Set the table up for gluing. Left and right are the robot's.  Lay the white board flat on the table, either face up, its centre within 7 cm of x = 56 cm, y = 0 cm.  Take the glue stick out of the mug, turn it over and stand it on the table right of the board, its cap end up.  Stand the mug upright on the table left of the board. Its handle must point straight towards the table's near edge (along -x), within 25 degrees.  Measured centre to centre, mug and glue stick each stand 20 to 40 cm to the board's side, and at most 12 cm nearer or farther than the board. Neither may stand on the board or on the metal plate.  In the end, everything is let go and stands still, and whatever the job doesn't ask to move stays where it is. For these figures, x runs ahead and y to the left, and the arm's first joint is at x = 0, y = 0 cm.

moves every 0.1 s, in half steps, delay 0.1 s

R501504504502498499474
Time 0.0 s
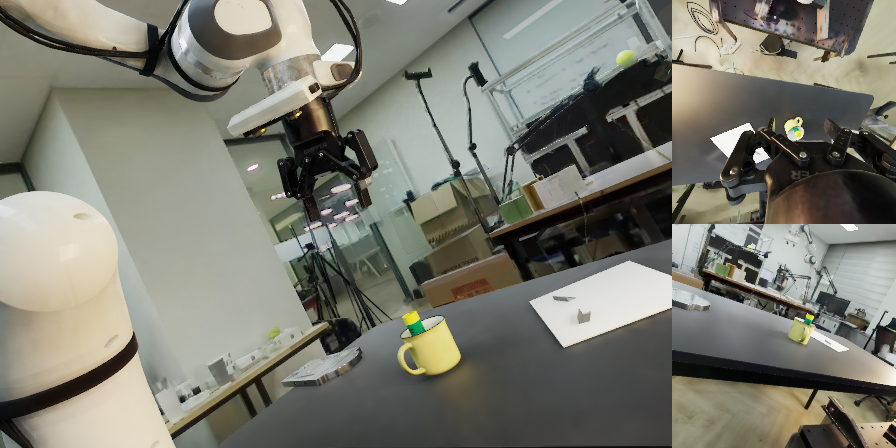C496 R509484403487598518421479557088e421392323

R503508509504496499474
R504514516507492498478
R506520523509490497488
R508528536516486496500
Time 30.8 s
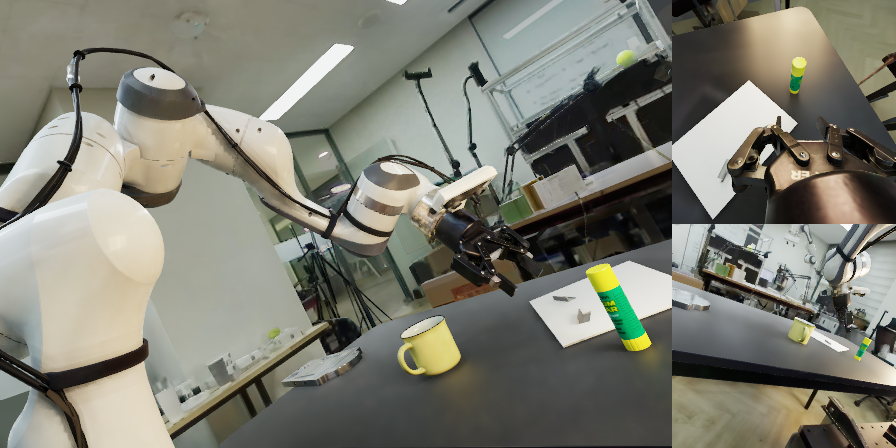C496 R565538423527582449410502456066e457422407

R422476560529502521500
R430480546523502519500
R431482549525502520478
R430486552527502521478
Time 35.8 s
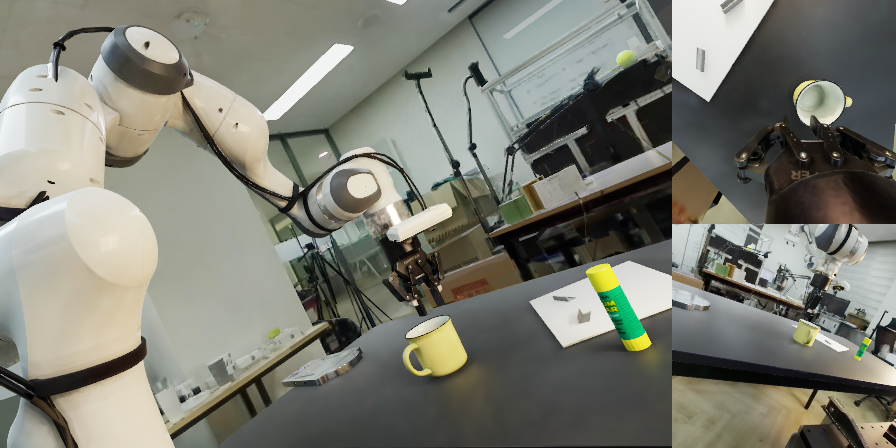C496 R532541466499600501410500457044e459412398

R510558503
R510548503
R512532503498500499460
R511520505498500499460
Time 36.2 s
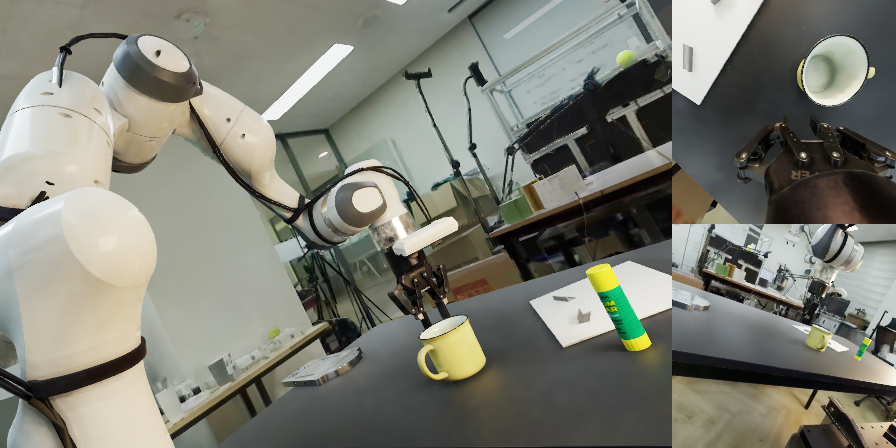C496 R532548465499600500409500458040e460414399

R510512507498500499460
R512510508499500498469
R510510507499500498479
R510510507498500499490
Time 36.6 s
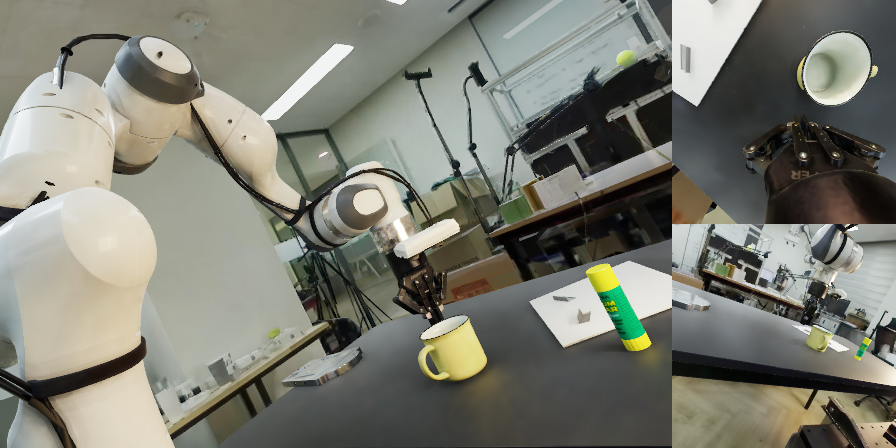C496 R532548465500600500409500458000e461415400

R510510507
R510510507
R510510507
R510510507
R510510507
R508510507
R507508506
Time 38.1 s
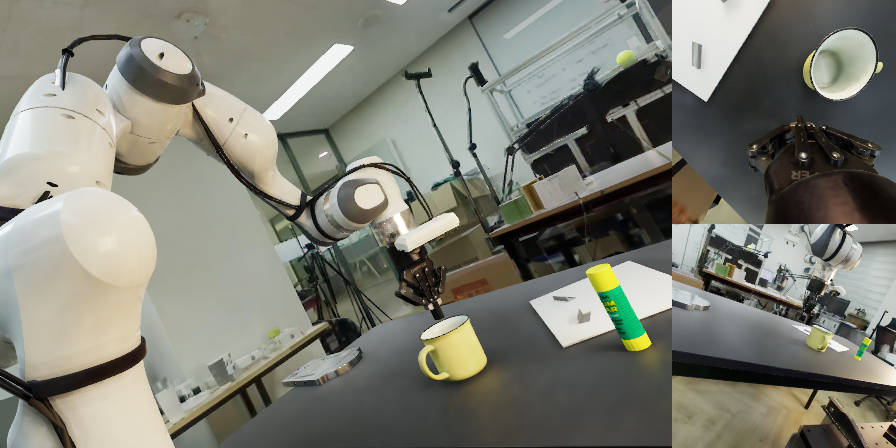C496 R535544468500600502410501457000e461415399

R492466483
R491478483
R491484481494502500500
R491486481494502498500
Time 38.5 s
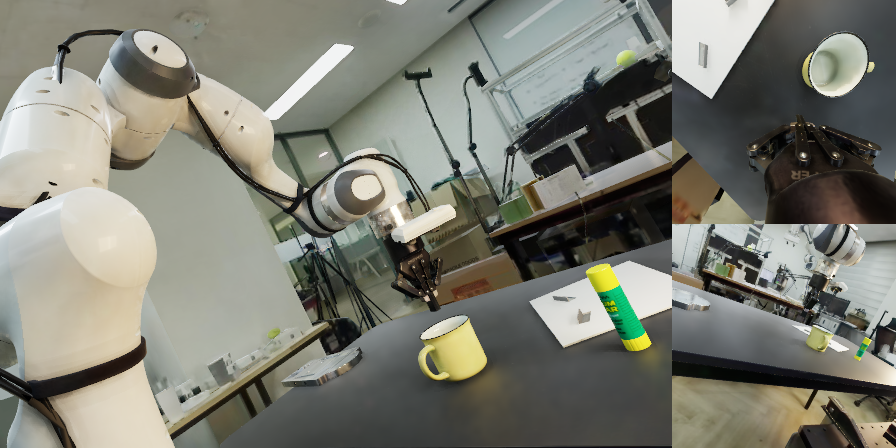C496 R534541469500600502410501457000e460413398

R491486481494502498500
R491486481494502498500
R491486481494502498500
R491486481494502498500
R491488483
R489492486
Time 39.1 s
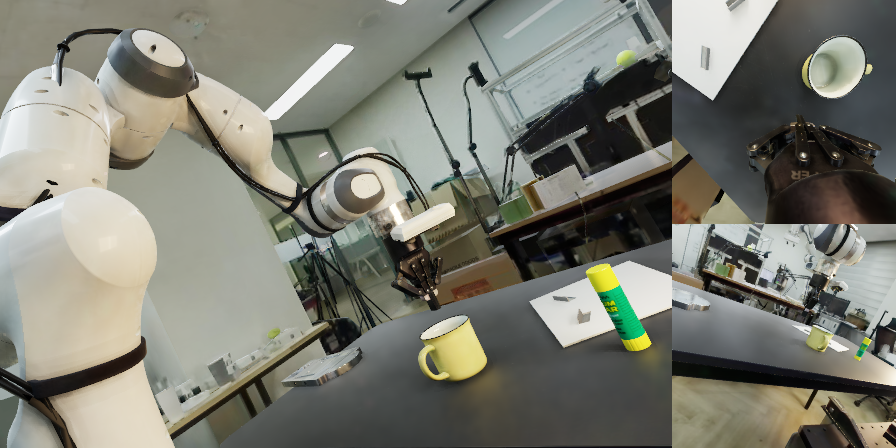C496 R535540467501600501409501457000e460413398

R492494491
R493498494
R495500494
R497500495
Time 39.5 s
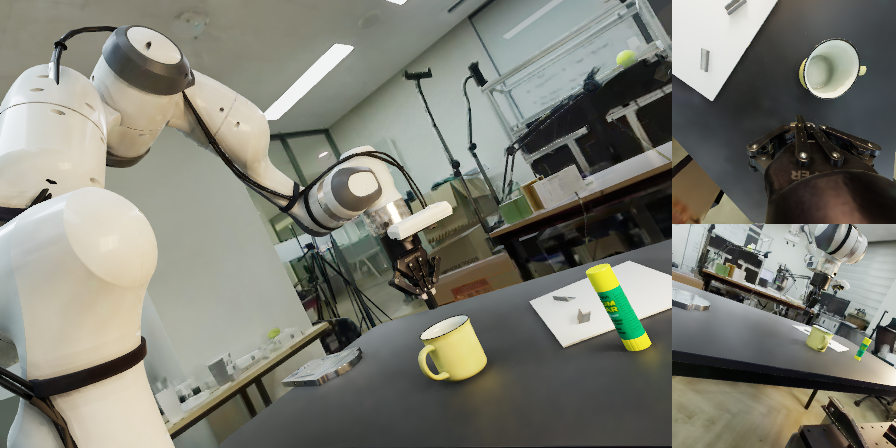C496 R534539467500600500409501458000e459412397

R497500495
R497500495
R497500497
R497500497
R497498497
R499498498
R499498498
R499500498
R497500497
R500500492498500501540
R502498486498500501540
R507498471499500502540
R512496458500500500531
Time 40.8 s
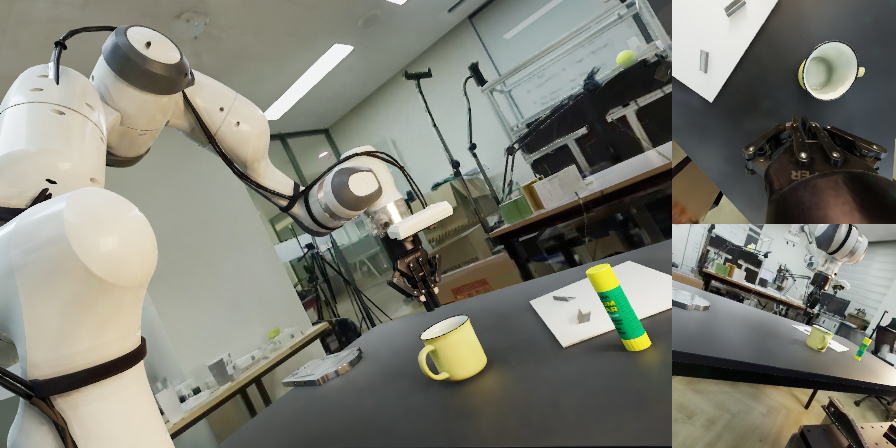C496 R534539466500600500409500458023e459411396

R518494439500498500521
R524492424502498501511
R529494417
R531496415
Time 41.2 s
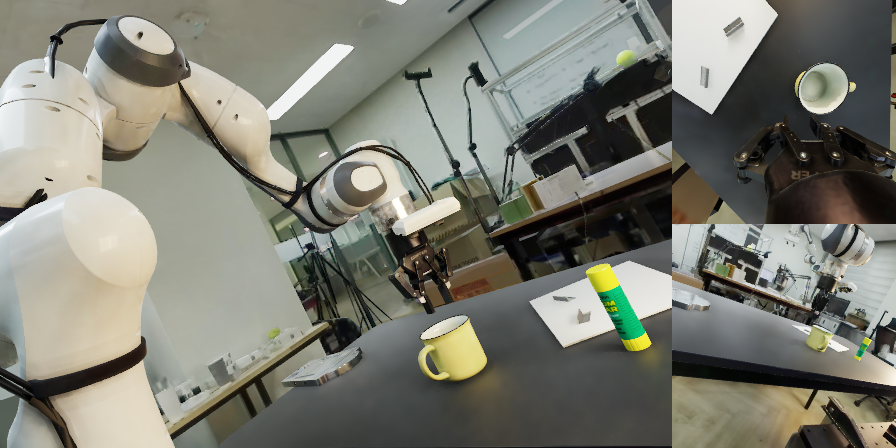C496 R537539456499600498409498460044e460409394

R524518438504496499500
R516538461505494497500
R508552486503494497500
R503562503505496497500
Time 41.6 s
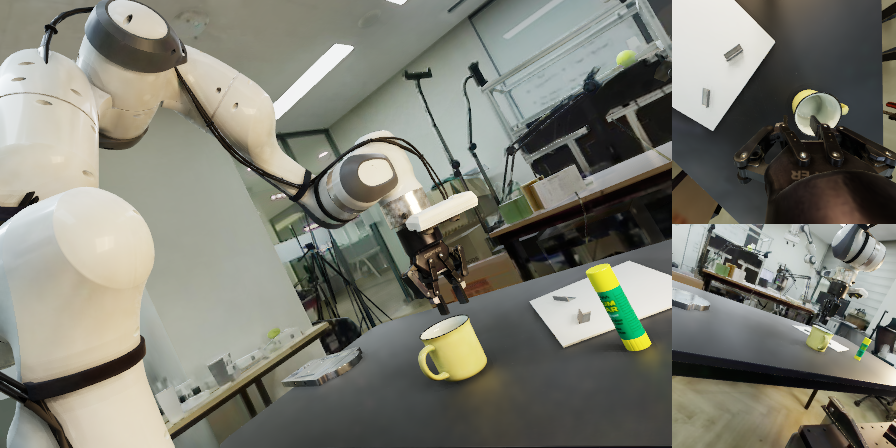C496 R540541446499600498409498459044e462408391

R505556512505496497500
R509548513505496497500
R513534512505498497460
R515524513507498498460
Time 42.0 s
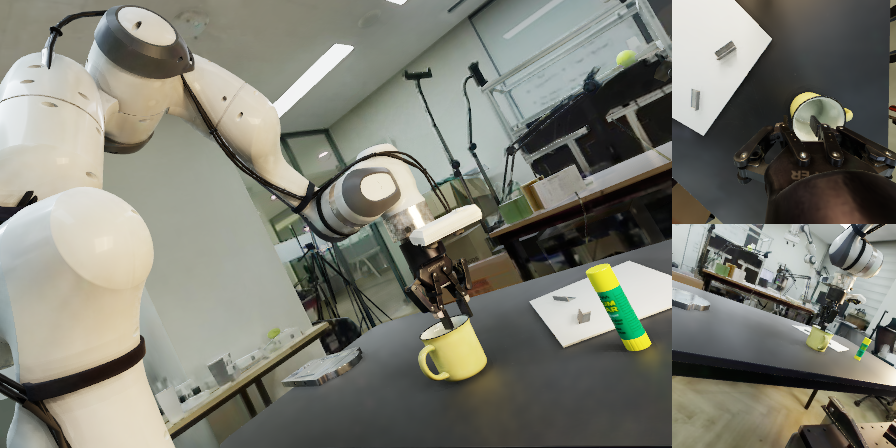C496 R538547446499600497409498458040e463409392

R515516513507498498460
R513514512506498500470
R513514512506498500480
R511514514506498500490
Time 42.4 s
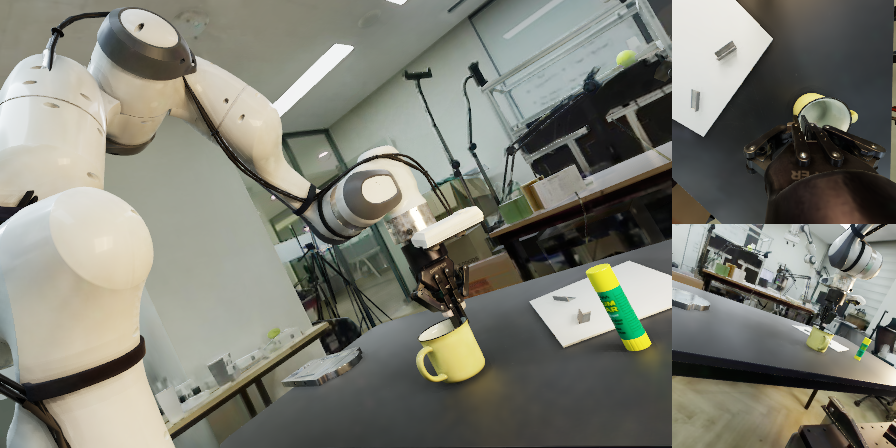C496 R539547446500600497409499458007e463410393

R511516514506498500493
R511516514506498500493
R511516514506498500493
R511516514
R511516514
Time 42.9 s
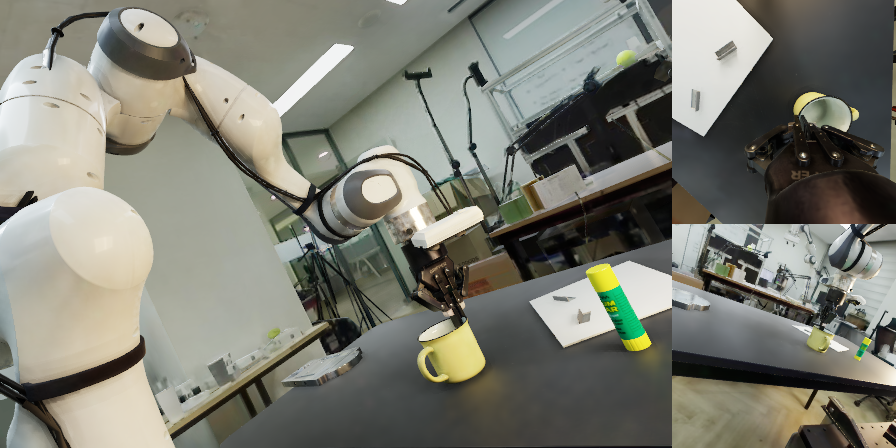C496 R539547446499600498409499458007e463410393

R509516513
R509514513
R509510513
R509504513
R509490513
R509474513
R509460513
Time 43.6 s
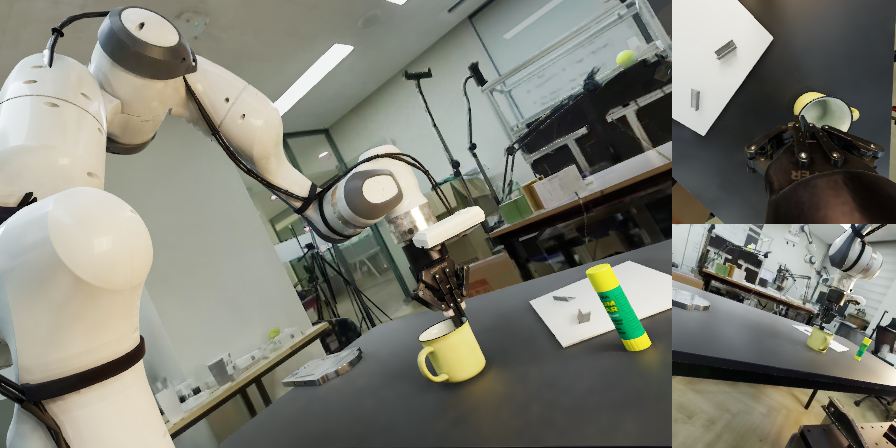C496 R539547446499600498409499458007e463409392

R509446511
R508448509
R505452504
R502462499
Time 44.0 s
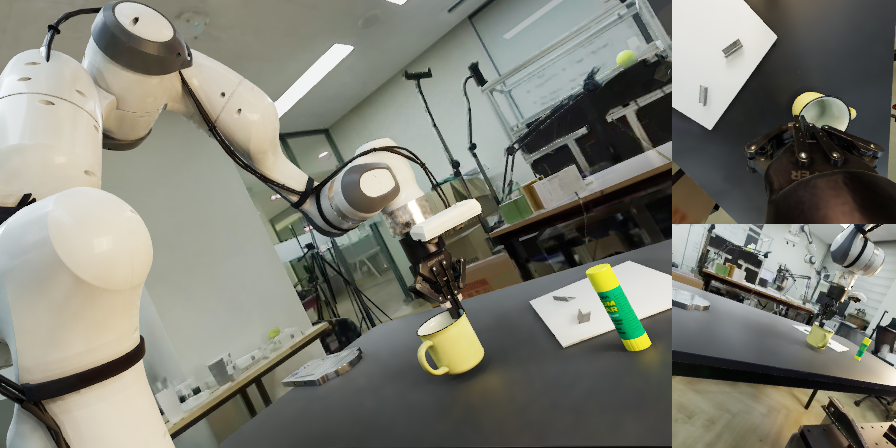C496 R540543448500600501409500457006e463408391

R501472498
R501478498
R501482496
R501482496
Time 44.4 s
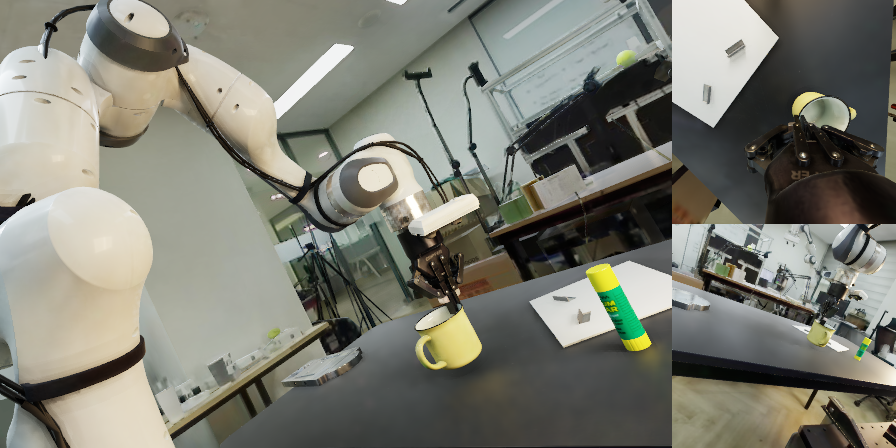C496 R540541448500600501410500457006e462407390

R501482496
R501482496
R501482496
R501484498
R499486502
R499492502
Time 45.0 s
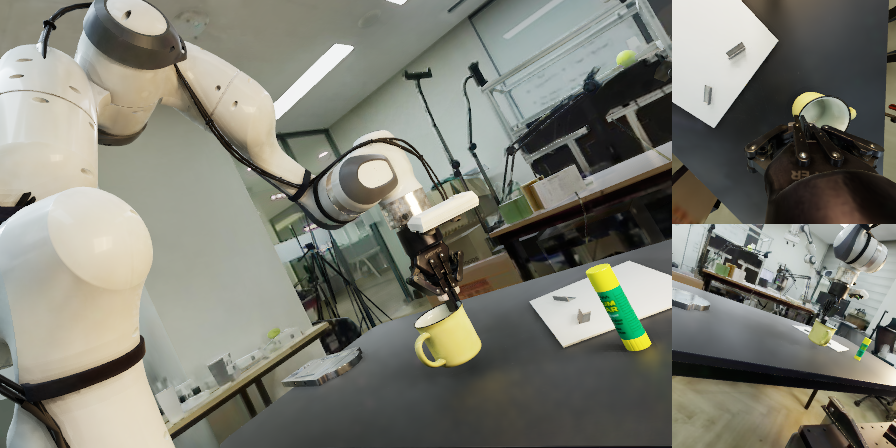C496 R540539447500600500410500457006e462406389

hold
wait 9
R496504505
R493504510
R478502525498496499493
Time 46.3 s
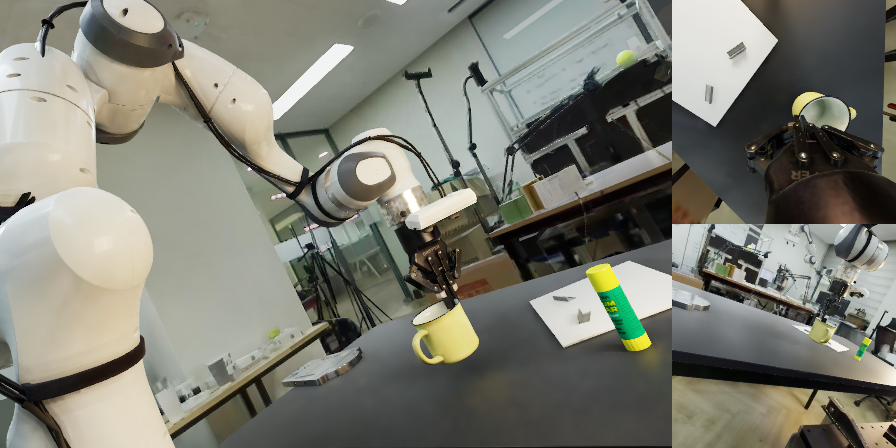C496 R540539448500600500409500458006e461406389

R466502538498494499493
R451502554500492500493
R441500566500490500493
R450500558500492500493
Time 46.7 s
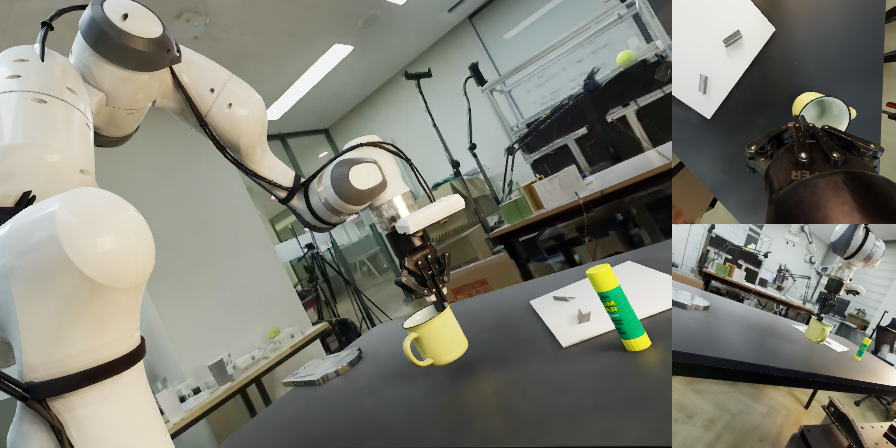C496 R533539453500600499411500454006e459406390

R450498563500490500493
R449496566502490501493
R446496572502490501493
R458498558502492501493
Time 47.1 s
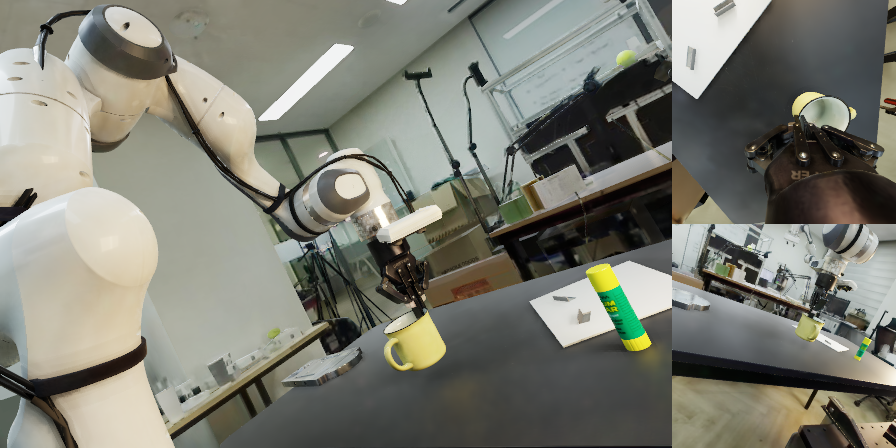C496 R524539462500600499414500450006e456406392

R455500560500492500493
R454502564500492500493
R448504572500490500493
R456504566499492502493
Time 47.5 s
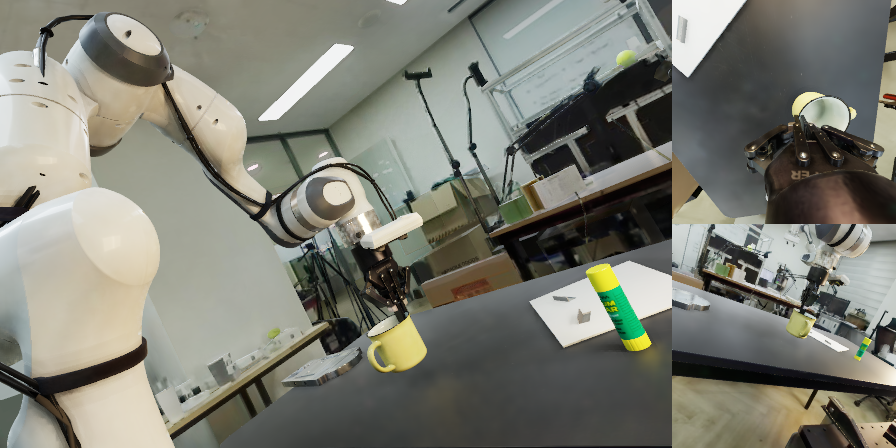C496 R516538470500600500416500446006e454407393

R453506567499490502493
R452508571500490500493
R446508576500490500493
R456508566500492500493
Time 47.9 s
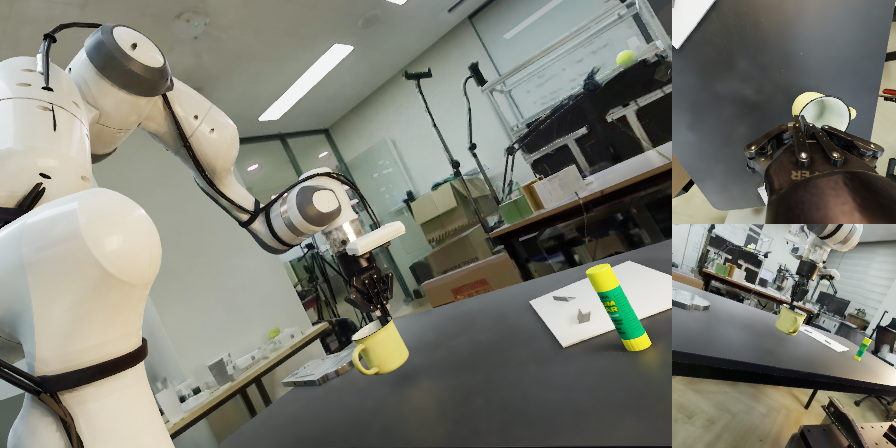C496 R507538479500600500419500442006e451408396

R453510567500492500493
R452510571500490500493
R455510568499492502493
R453514567499492502493
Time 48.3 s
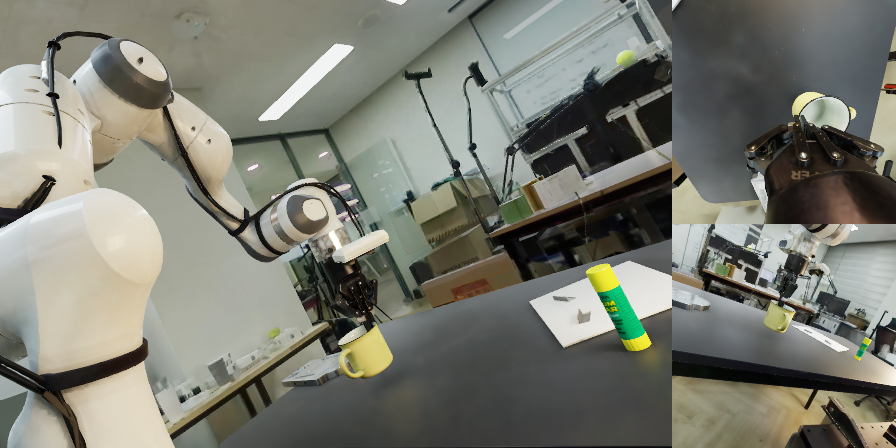C496 R499538487501600500422500438006e449410399

R453518567499492502493
R464528558500492500493
R473538548
R486546533
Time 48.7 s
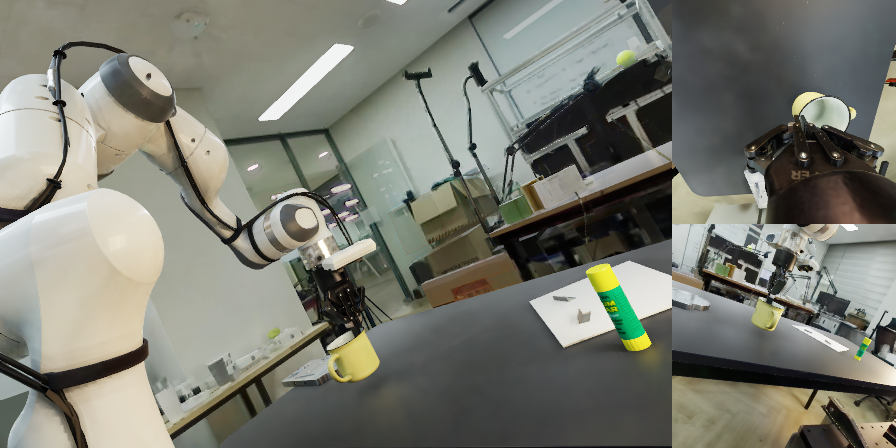C496 R492540494501600499424500435006e448413402

R495552526
R502546521
R504540522
R503526524506500502527
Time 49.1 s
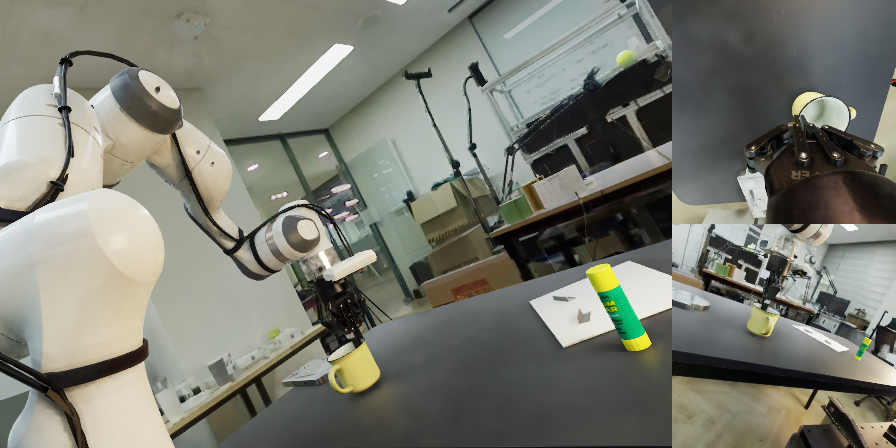C496 R491546495501600497425499434006e448416405

R503518524506500502527
R502518521506500502526
R501520519506500502516
R501522517506500502507
